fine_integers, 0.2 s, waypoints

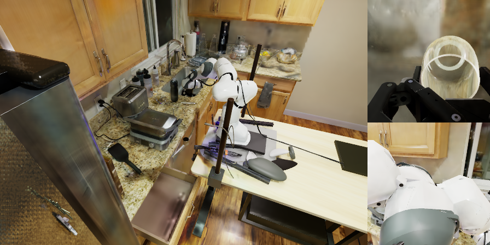R 504 -561 -88, 19 -2 -98, -98 0 -19, 74. Camera -88 961 964, 29 -71 -64, -92 -38 0
50426,-56089,-8828,-21231,21362,-2176,7406

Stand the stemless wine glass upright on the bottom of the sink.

50997,-57155,-12407,-21594,21263,-2613,3345
